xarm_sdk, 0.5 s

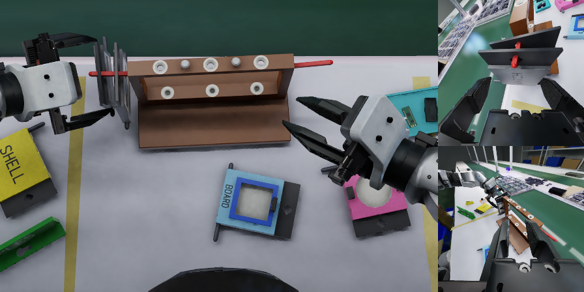R 266 -73 192, 51 82 -26, 85 -53 0, 25. L 346 161 82, 38 -74 -56, -92 -20 -35, 82. Camera 87 5 847, 22 1 -98, 0 -100 -1
right.set_servo_cartesian([265.7, -72.5, 192.4, -179.0, -74.8, 57.0])
right.set_gripper_position(255)
left.set_servo_cartesian([345.9, 161.0, 82.0, -148.3, -48.5, -102.4])
left.set_gripper_position(845)

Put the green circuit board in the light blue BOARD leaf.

right.set_servo_cartesian([272.2, -110.7, 197.7, -173.6, -66.6, 45.8])
right.set_gripper_position(247)
left.set_servo_cartesian([332.2, 172.8, 106.0, -149.3, -47.7, -101.6])
left.set_gripper_position(850)
